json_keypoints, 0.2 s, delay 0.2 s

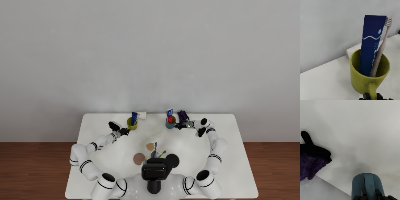R 519 -216 120, 40 47 -79, -76 65 0, 17. L 485 195 117, 57 -38 -72, -55 -83 1, 15. Camera -162 41 1469, 57 -2 -82, -3 -100 1
{"right": {"points": [471.2, -272.7, 214.4, 533.0, -228.5, 119.6, 504.7, -204.4, 119.7]}, "left": {"points": [416.7, 240.8, 203.9, 475.9, 180.3, 117.1, 495.0, 209.2, 116.9]}}

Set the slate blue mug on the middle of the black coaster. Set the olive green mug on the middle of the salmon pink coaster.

{"right": {"points": [426.6, -275.2, 216.9, 479.3, -222.7, 122.2, 463.4, -210.5, 122.2]}, "left": {"points": [416.9, 240.7, 204.2, 480.2, 186.4, 117.4, 491.2, 203.1, 117.2]}}
